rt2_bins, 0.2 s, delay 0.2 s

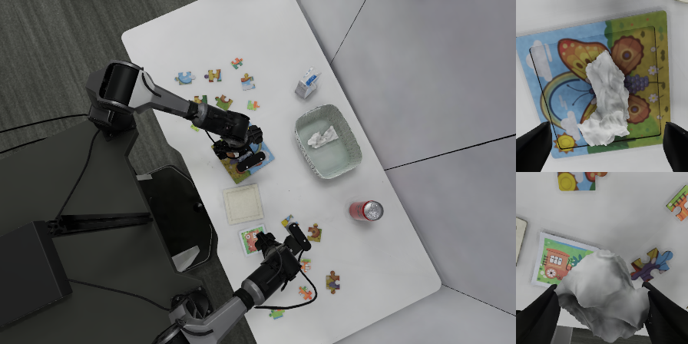R 272 -250 112, -2 -1 -100, 22 -97 1, 61. L 304 71 71, -2 0 -100, -100 -2 2, 85. Camera 275 -124 1032, 5 10 -99, 91 -40 1

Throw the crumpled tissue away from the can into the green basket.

0 128 128 128 128 128 128 101 128 128 128 128 128 128 41
